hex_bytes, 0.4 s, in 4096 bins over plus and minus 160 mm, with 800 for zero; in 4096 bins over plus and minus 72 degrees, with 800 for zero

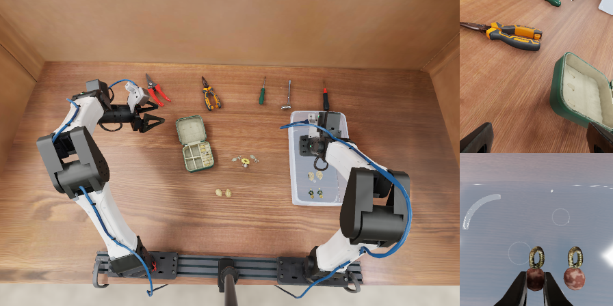R 277 837 366, 1 90 44, 100 -1 0, 13. L -244 762 448, 82 48 30, 44 -20 -88, 68. Camera 857, 0 93 37, 100 0 0

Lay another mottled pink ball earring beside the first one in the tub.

800800800800800800B9380080080080080080046B
